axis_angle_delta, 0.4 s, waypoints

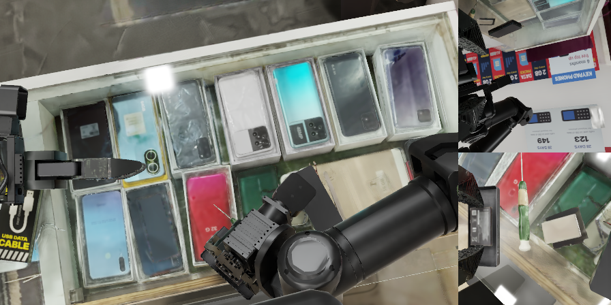R 197 -11 18, -10 14 -98, -81 -59 0, 53. L 359 91 181, -17 -99 -3, -17 0 99, 58. Camera 156 3 1054, 22 -5 -97, -20 -98 0

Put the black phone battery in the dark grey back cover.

right position: 0.1 0.0 -0.3; rotation: -0.17 0.61 -0.78 0.2; gripper: 4.3
left position: 0.0 0.0 0.0; rotation: 0.81 -0.52 0.29 0.1; gripper: 5.9
